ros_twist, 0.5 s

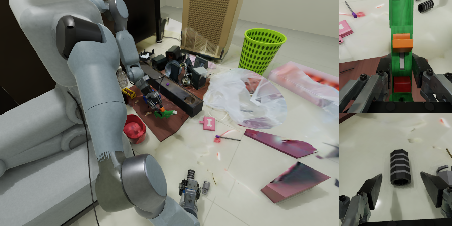R 179 -488 44, 61 48 -63, 61 -79 0, 60. L 307 -98 142, 9 -81 -58, -99 -10 0, 26. Camera -97 -660 893, 43 53 -74, 77 -63 0

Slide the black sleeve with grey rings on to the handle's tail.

right_twist: {linear: {x: 0.017, y: 0.015, z: -0.051}, angular: {x: 0.00, y: 0.00, z: 0.00}}
right_gripper: {position: 0.059}
left_twist: {linear: {x: 0.000, y: 0.000, z: 0.000}, angular: {x: 0.00, y: 0.00, z: 0.00}}
left_gripper: {position: 0.000}
